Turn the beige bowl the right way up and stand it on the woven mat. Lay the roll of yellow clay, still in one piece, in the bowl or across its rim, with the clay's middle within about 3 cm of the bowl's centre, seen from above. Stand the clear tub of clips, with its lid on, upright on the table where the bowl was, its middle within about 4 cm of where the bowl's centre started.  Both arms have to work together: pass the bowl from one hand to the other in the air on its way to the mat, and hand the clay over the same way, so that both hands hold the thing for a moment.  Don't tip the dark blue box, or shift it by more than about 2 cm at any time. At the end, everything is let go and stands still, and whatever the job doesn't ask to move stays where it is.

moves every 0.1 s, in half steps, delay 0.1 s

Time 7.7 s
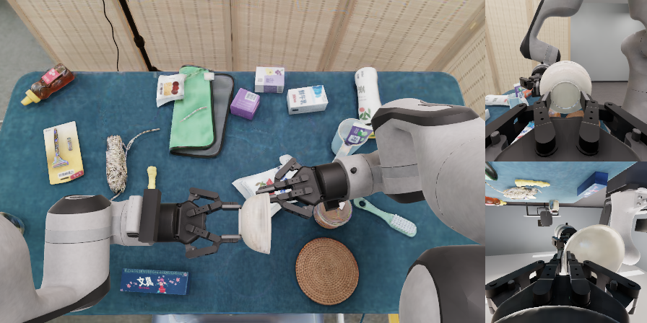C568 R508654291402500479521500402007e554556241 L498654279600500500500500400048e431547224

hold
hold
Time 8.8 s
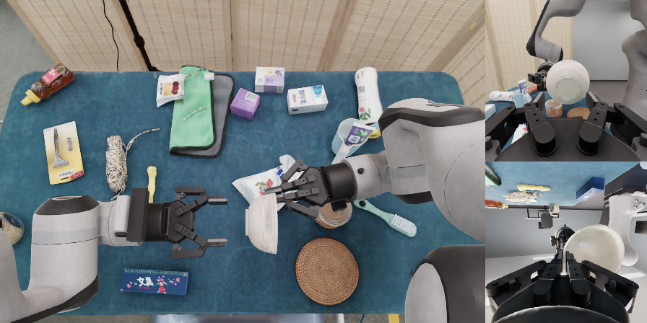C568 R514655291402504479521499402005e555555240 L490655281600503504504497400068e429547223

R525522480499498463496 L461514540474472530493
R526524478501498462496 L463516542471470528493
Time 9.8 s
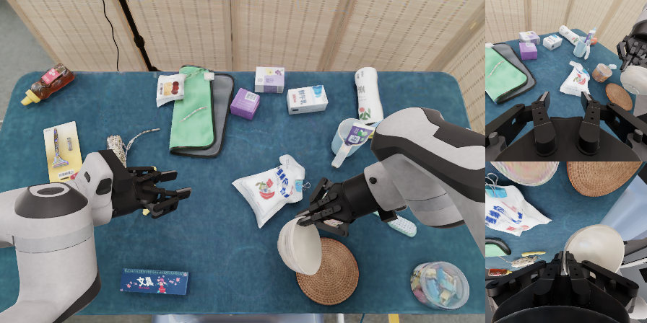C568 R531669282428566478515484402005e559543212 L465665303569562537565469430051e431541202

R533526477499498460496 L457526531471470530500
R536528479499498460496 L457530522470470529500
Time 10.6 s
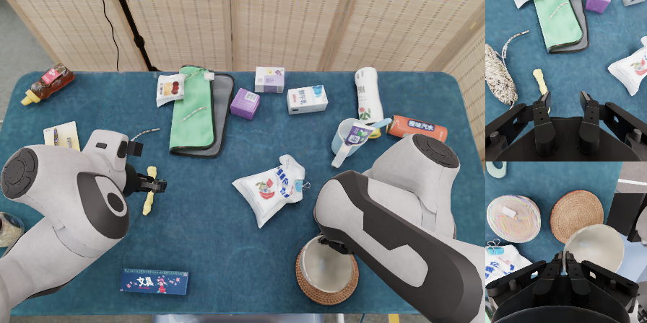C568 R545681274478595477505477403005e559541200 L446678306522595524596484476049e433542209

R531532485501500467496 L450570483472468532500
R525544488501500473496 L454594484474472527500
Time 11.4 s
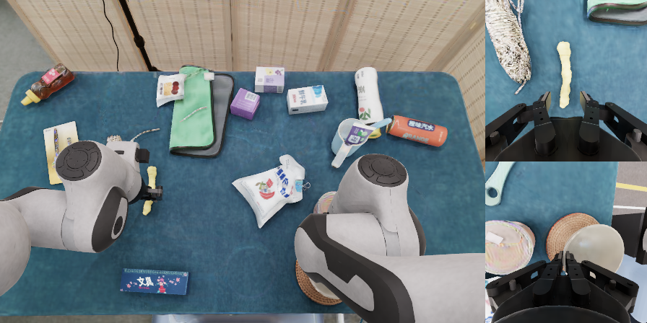C568 R551692271500597477500477403004e555542209 L437698303500600509600500497049e431548227

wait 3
R500506500 L501512499500500500494
R500514500 L501524499500500500494
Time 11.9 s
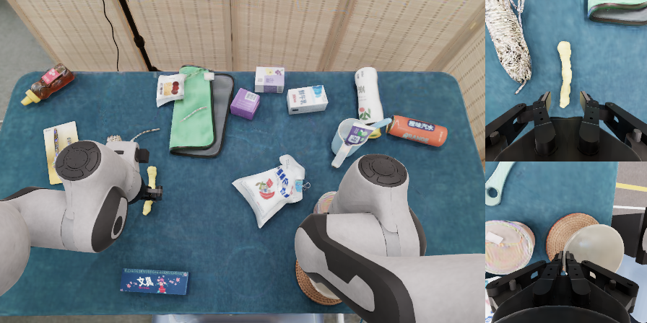C568 R551692271500597477500477403004e555542209 L437698303500600508600500498048e431549227

R500520500 L500534500500500500492
R499520501 L500532503
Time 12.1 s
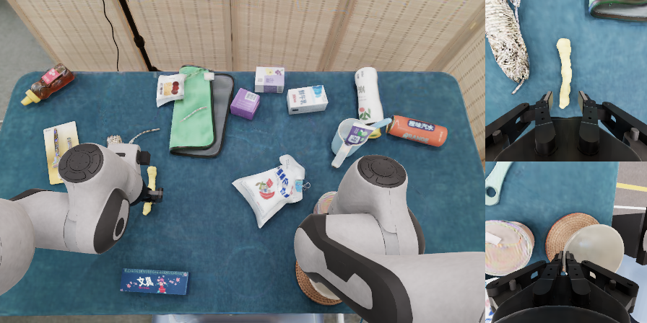C568 R551694270500597477500477403004e555542210 L437701302500600508600500498043e431550229

R499514501 L500526503501502501493
R499510501 L501524501
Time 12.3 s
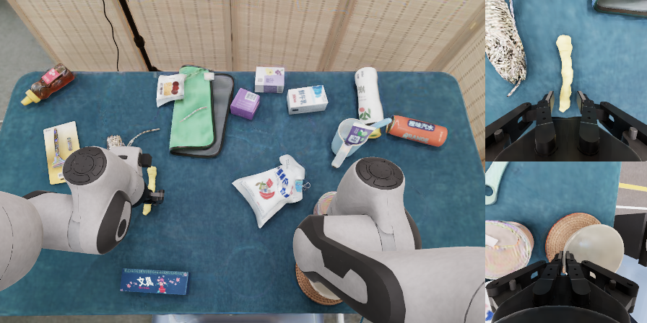C568 R551695270500597477500477403004e554543212 L437704302500600508600500497038e431551232

R500506503500500500524 L499516501
R500504503500500500524 L499510504
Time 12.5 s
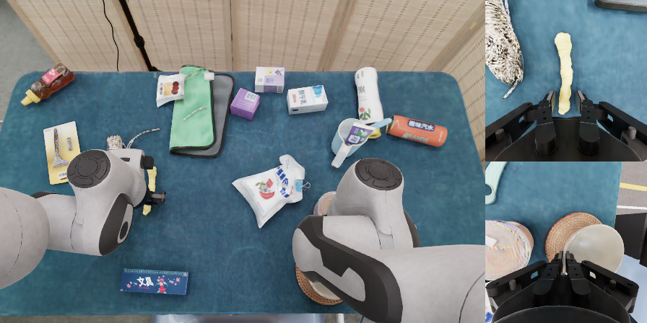C568 R551696270500597477500477403006e554543213 L437707302500600508600500497036e431553234

R500502503500500500521 L499502504501500499464
R499502501500500500513 L501504501500500500464
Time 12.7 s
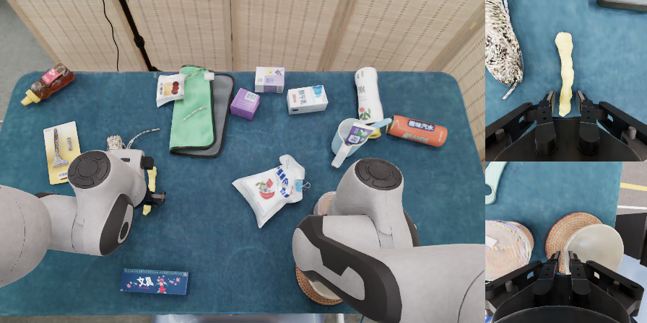C568 R551696270500597477500477403020e554543213 L437707302500600508600500497034e431553235

L500504500500500500467
L506506500500502500476
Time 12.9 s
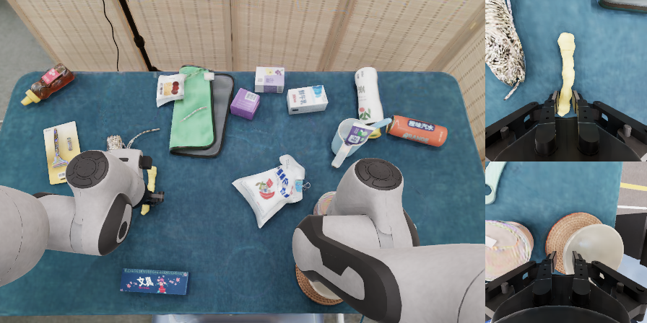C568 R551696270500597477500477403028e554543213 L436707302500600508600500498021e431553235

L508506500500500500481
L507506498500500500481
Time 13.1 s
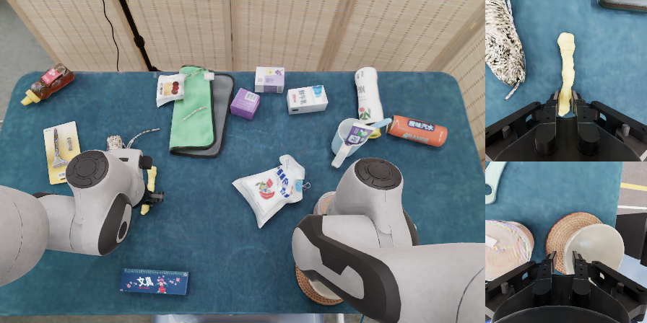C568 R551696271500597477500477403028e554543213 L436707302500600508600500497019e431553235

R500484503 L507478498500500500481
R499470507 L507450501
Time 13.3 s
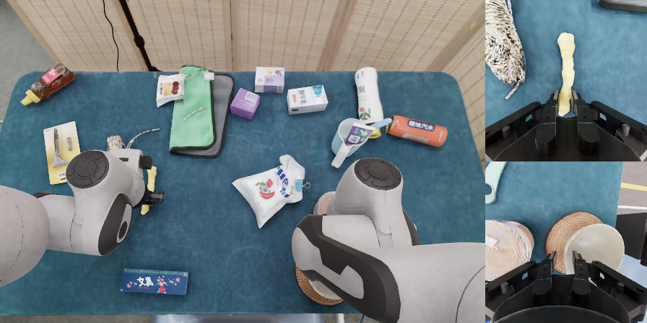C568 R551696271500597477500477403028e554543213 L436707302500600508600500498019e431552234

R500450508 L510408493500504500490
R503444508 L509392481500508500490
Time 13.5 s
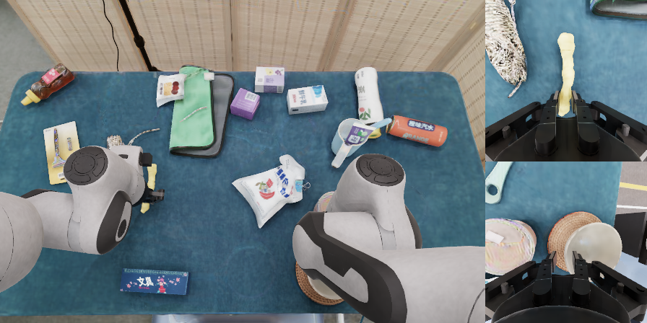C568 R550693272500597477500477403028e555542210 L437700303500600509600501497019e431550228

R500444503503502511500 L537410447499524499490
R496444499508502521500 L560434422499536499490
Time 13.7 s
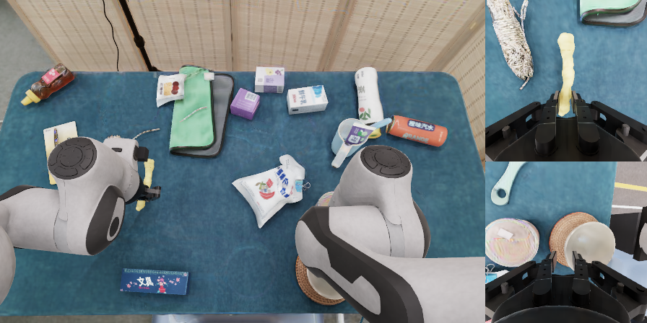C568 R550687273499598478500478402028e557541204 L439689300500600509600501491019e432545216

R491454489509502528506 L576456406500542497490
R488464483508504530506 L576458406501544499490
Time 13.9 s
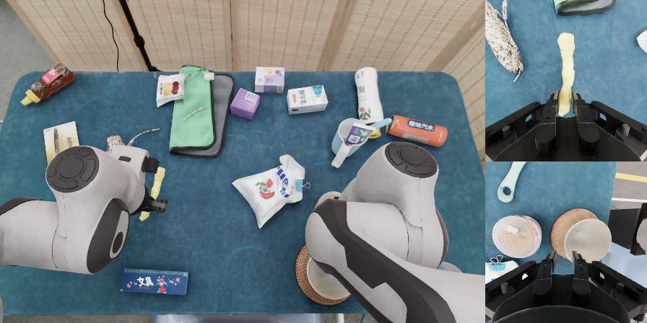C568 R550681273490598481501481402029e559541197 L446683291502600508597500477019e433542204

R485470483509504531507 L582464418500546500490
R487468485512502531500 L590468426500548500490
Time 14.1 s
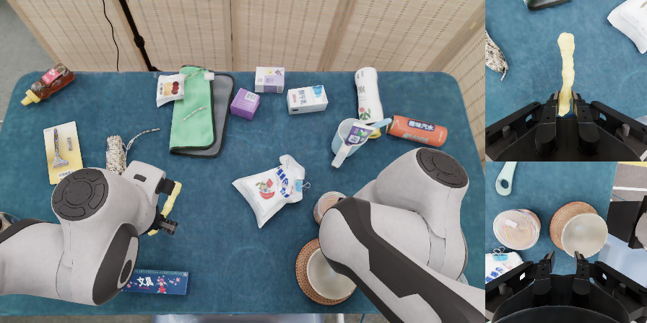C568 R548678272479596484502484401035e561541190 L454679282503600508592500460019e433541193

R485466483512502531506 L598476447500548500490
R485468483509504531500 L598484458499548499490
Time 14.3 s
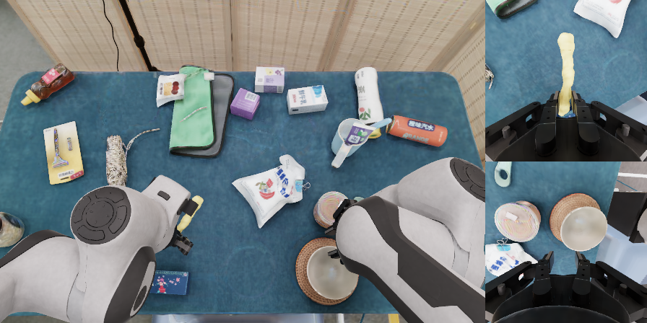C568 R547674271468594489502489401038e564541184 L464676275504600507583501444019e433541185

R487470488509504528505 L603494476499548499490
R487472488508502527500 L607498486499550499490
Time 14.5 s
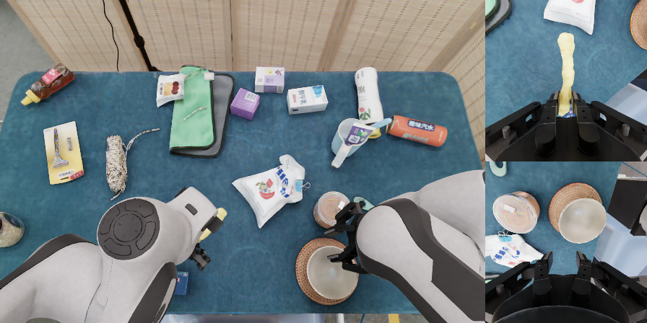C568 R546671269458590493501493400042e567542179 L475675270506600506571500429019e432541184

R487476488508502524500 L610502495500550500490
R490480490506502520500 L612502496500548500490
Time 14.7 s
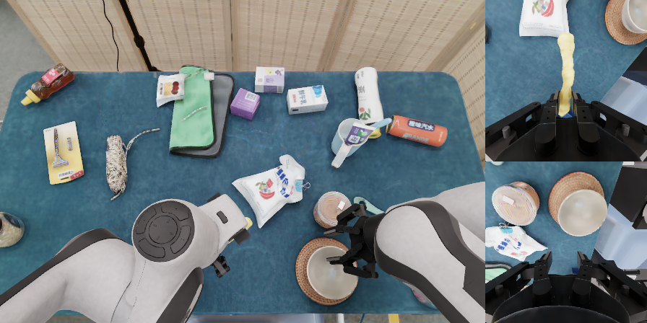C568 R544668268449586496501496400044e569544175 L487674269507600505556500417019e434541188

R491482492506502514500 L609500496500548500490
R491486492505500513500 L607502495500548500490
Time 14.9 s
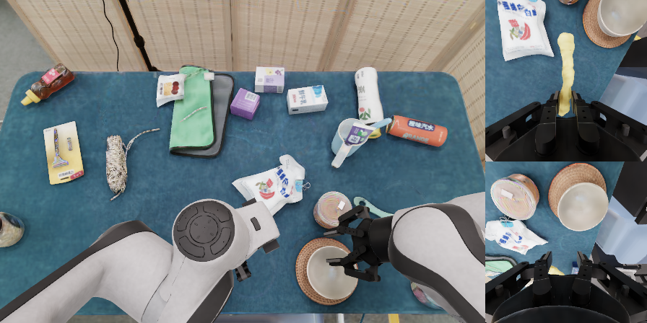C568 R543666268444583499500498400044e571545172 L498675268508600503539500408019e437541193

R497492494502500507500 L599500495500544500490
L590500495500542500490
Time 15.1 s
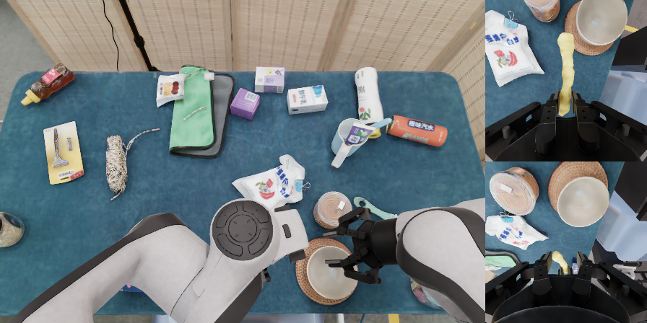C568 R543665267441581500500500400044e572545170 L510675267508600502522500403019e441541198

L568500498500532500490
L552500500500524500490
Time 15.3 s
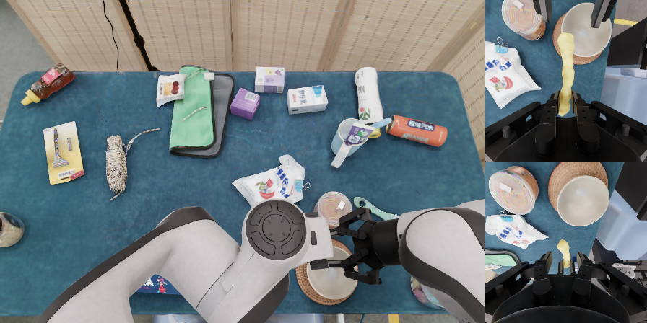C568 R543664267440580500500500400044e572545170 L519675266509600501508500400019e444542202

L524500501500512500490
Re490498502 L507500501
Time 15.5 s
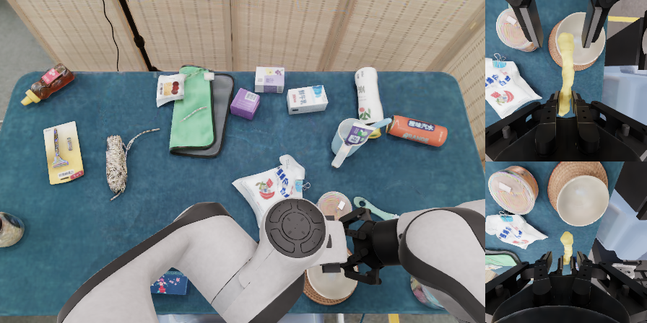C568 R543664267441580500500500400044e572545170 L523675266509600500501500400019e446543205

Re490498502
hold
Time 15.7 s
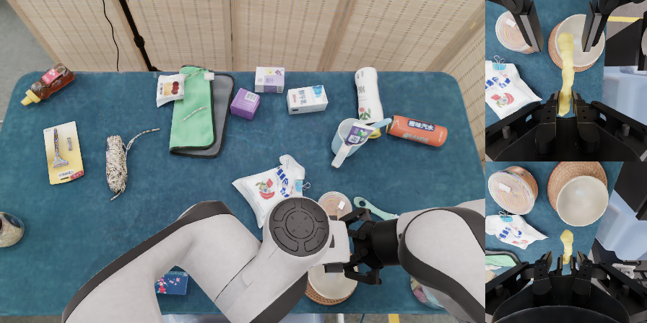C568 R543664267441581499500500400044e571545170 L524675266509600500500500400019e446543205

hold
hold
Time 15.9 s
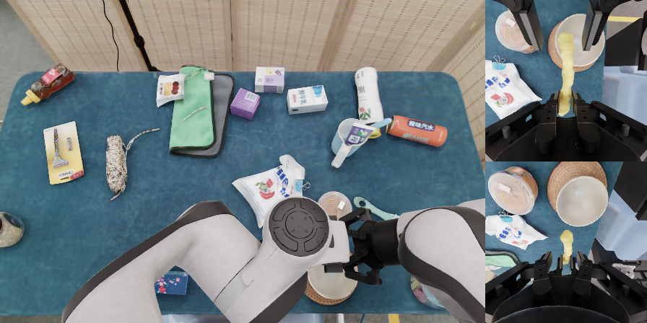C568 R543664267441581499500500400044e571545170 L523675266509600500501500400019e446543205

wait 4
R489518497
R479532493500502500500
R470546494
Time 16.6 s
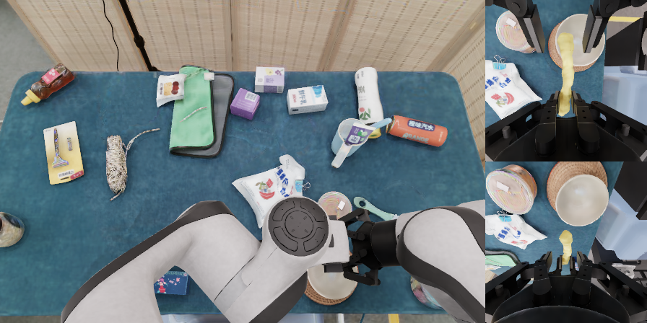C568 R542666266440580499500499400044e571545171 L523675266509600500501500400019e446543205

R470544496503504500500
R479532499
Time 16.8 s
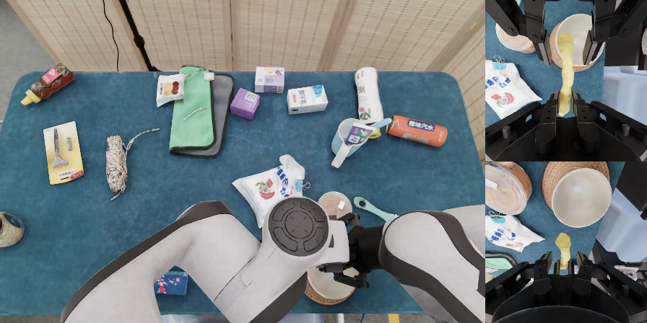C568 R538671265441580500499499400044e571544175 L523675266509600500500500400019e446543205

R486524497
R492510500500500500460
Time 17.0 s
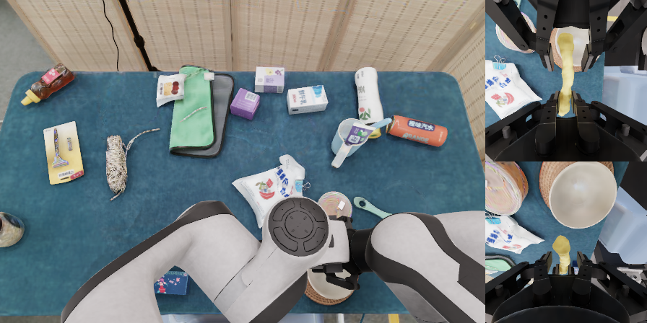C568 R536674265440580501498500400044e571543178 L523675266509600500500500400019e446543205

R496504502500500500460
R499500501500500500460
